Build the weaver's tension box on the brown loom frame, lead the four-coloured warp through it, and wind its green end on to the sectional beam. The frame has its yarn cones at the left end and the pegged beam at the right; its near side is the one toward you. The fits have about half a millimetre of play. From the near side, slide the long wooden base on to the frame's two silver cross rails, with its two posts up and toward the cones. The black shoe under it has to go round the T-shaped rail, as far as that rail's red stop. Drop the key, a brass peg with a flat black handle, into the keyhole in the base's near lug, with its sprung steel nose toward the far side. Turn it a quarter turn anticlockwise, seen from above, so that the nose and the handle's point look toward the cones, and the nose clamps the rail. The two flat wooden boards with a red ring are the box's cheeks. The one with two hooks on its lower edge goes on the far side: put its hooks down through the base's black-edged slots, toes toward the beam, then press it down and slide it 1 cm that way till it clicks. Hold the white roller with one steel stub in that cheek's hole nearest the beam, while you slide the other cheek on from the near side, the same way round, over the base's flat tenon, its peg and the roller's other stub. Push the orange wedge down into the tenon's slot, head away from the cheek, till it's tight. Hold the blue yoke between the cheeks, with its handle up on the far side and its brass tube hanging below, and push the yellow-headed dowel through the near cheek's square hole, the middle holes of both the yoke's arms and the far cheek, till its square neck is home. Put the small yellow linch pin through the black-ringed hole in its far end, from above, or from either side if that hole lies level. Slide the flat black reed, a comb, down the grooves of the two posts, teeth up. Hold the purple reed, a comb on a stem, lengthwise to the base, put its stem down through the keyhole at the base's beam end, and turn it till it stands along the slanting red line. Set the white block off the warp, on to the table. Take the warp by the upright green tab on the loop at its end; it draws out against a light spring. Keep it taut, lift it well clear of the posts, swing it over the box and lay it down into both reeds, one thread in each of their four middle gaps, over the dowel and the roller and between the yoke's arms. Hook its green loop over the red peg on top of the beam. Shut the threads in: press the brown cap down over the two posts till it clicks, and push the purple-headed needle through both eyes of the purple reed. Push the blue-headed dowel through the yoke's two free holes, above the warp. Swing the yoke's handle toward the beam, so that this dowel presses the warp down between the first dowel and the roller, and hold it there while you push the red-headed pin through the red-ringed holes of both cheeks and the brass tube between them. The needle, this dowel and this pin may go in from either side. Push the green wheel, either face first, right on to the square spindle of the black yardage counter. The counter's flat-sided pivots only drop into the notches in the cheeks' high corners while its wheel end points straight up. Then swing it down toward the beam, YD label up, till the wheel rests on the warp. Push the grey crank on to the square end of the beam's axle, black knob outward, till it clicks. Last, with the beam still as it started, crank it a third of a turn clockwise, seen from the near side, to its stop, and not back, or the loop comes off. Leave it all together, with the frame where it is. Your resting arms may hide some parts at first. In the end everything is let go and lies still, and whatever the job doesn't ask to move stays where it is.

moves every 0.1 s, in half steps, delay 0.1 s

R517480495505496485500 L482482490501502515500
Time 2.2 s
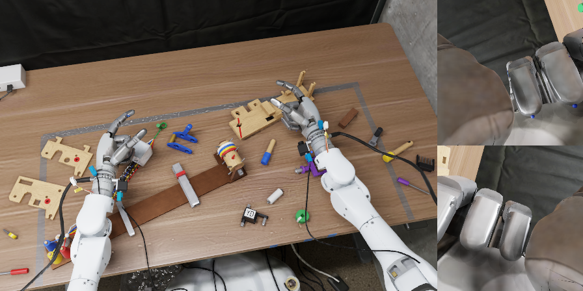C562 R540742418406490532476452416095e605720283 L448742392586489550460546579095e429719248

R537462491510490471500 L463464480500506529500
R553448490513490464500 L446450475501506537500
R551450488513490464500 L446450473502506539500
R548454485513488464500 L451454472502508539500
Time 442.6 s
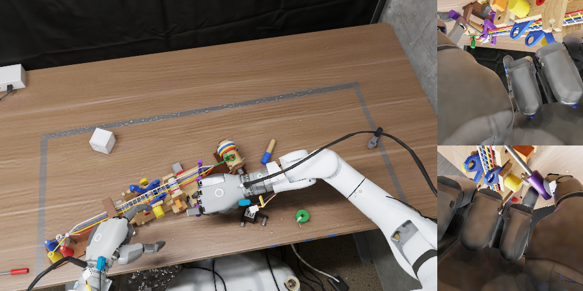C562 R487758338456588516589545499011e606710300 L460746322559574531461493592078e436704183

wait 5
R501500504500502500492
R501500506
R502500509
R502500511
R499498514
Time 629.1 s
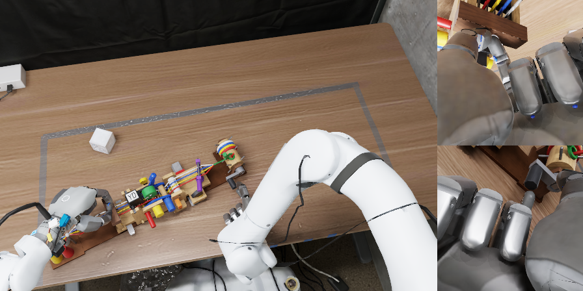C562 R514763356454509589496400507032e546656327 L432753337537593509482498598000e406690211

L498520489
L498520489
L498520489
L498520489
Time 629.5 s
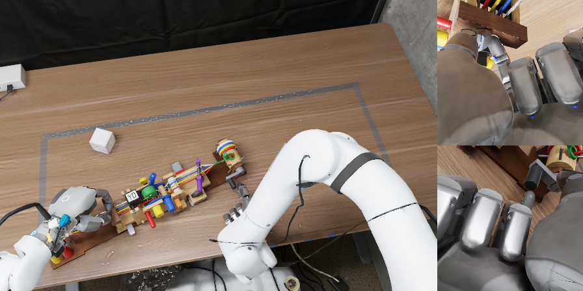C562 R514763356454509589496400507032e546656327 L432753337537592509482498598000e406690211

L498522489
L498522489
L498522489
L498522489
L498522489
L498522489
R494508511503498496500 L498522487
R490516518505496495500 L498522487
R492516519506498493500 L498522487
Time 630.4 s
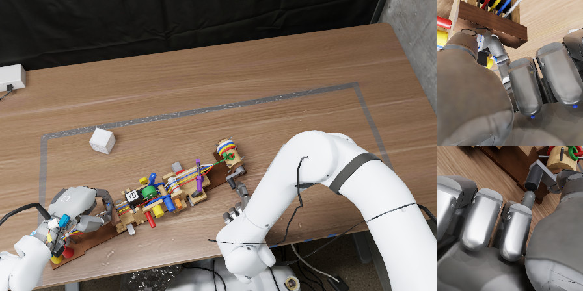C562 R513764358453508588494400506032e545657327 L432753337537592509482498598000e406690211

R498512512e480504490 L498522487
R494508509e485498493 L498522489
R493506513 L498522489
R493506515 L498522487
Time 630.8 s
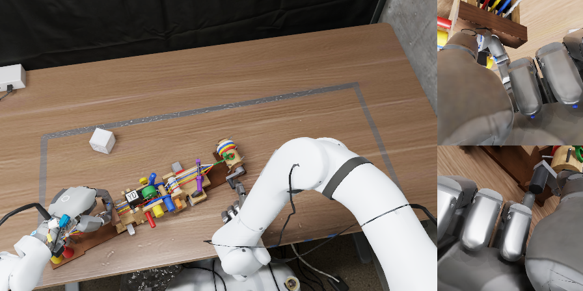C562 R512766360453508588492400505032e542658325 L432753337537592509482498598000e406690211

R494508511 L498522487
R495508505 L498522487
R497506504500500500489 L498522487
R497506505500500500489 L498522487
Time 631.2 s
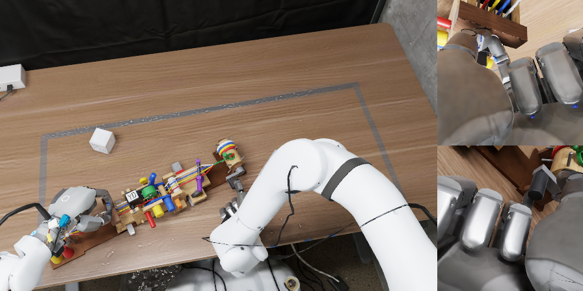C562 R511767362454508588492400504029e542659325 L432753337537592509482498598000e406690211

R497506504 L498522487
R498504502 L498522487
R498504500500498500477 L498522487
R498502500500498502477 L498522487
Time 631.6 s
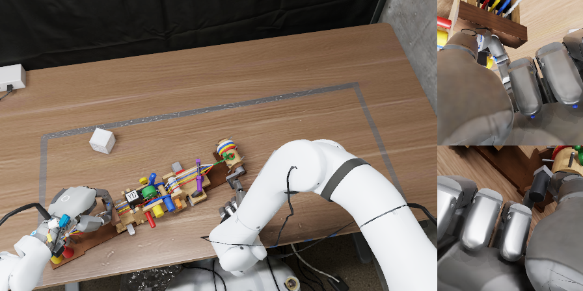C562 R511768363453507588492400504014e541659325 L432753337537592509482498598000e406690211

R500502498500500502489 L498522487
R500502498500500500489 L498522487
R498502500500500500489 L498522487
L498522487
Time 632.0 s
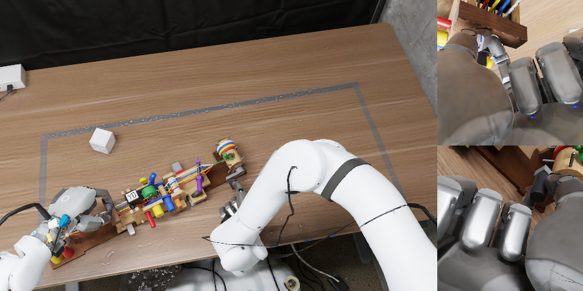C562 R511768362453507588492400504014e544658326 L432753337537592509482498598000e406690211

L498522487
L498522487
L498522487
L498524487
L498524487
L498524487
L498524487
R500494500494500511490 L498524487
R502488500487500524490 L498524487
R504482503484500529490 L498524487
R505478505484500527490 L498524487
R507476506486500528490 L498522487
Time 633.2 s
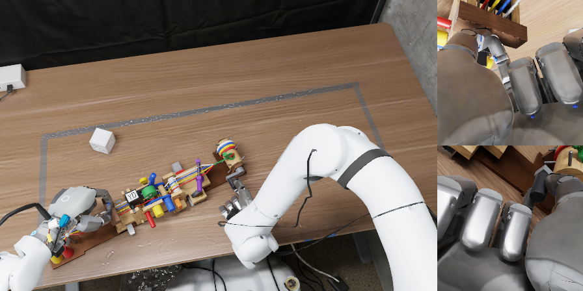C562 R511767362451508587510402515014e552653330 L432753337537592509482498598000e406690211

R509476506486502528490 L498522487
R500500500500500500490 L498522487
R500500500500500500490 L498522487
L498522487
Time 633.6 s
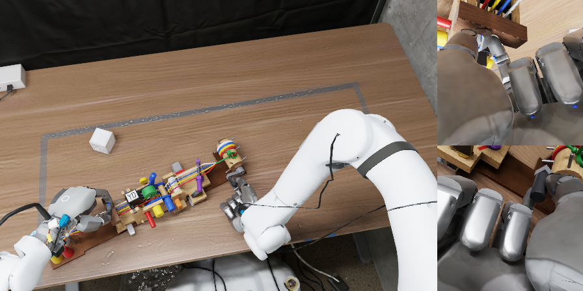C562 R511766362451508587518403519014e559648332 L432753337537592509482498598000e406690211

R502496500 L498522487
L498522487
R504490503499500506490 L498522487
R505484507498502510490 L498522487
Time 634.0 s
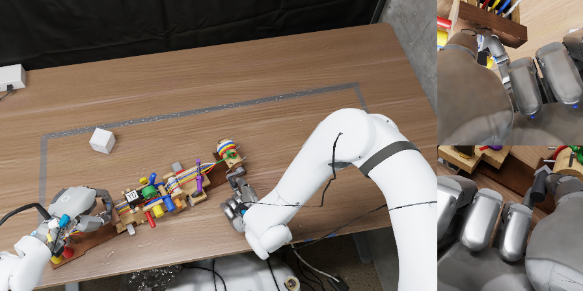C562 R512765363450508587521404521014e561648332 L432753337537592509482498598000e406690211

R505486505498502508490 L498522487
R507486506493500515490 L498522487
R511484508489500526490 L498522487
R514480509486502530490 L498520487
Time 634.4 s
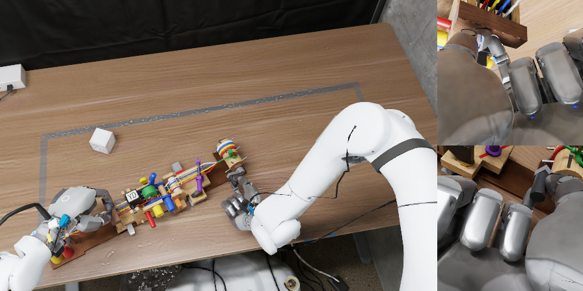C562 R512763363450507586532409526014e569645333 L432753337537592509482498598000e406690211

R516480509486502530490 L498520487
R520482512486502530490 L498520487
R520484512485502532490 L498522487
R522486513485504532490 L498522487
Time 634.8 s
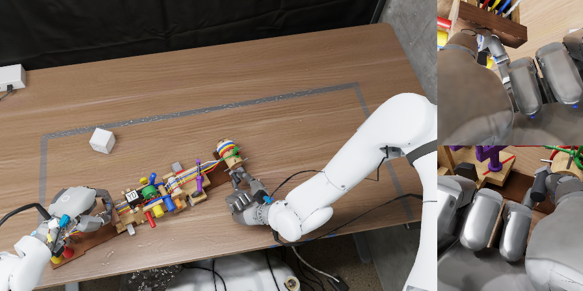C562 R514761364448506585551422536014e584641333 L432753337537592509482498598000e406690211

R524488513486504530490 L498522487
R524490513486502528490 L498522487
R500500500500500500490 L498522487
R500500500500500500490 L498524487
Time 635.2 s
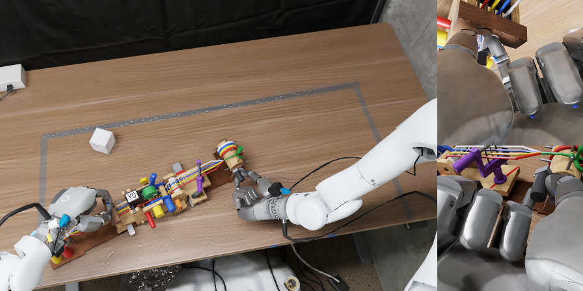C562 R516760364448505585562433542014e595642331 L432753337537592509482498598000e406690211

L498524487
R504498501 L498524487
L498524487
L498524487
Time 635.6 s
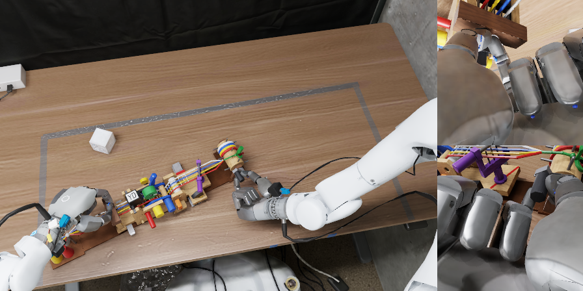C562 R516760364447505584562435543014e595642331 L432753337537592509482498598000e406690211

R507498507500502502490 L498524487
R509496514500504502490 L498524487
R511496515 L498522487
R513496515496504507490e546516487 L498522487
R517496516492504517490e566526479 L498522487
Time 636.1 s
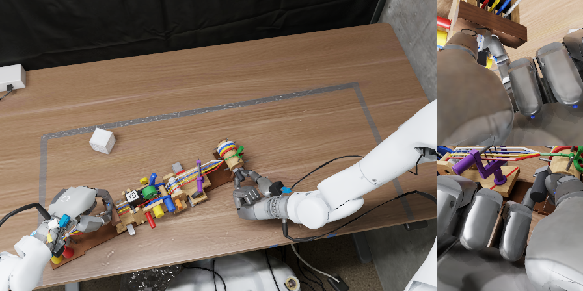C562 R516760364446505584564437545014e599643330 L432753337537592509482498598000e406690211

R519496518491504523490 L498522487
R519498516492504521490 L498522487
R521500517492504519490 L498522487
R519500516490504520490e557538471 L498522489
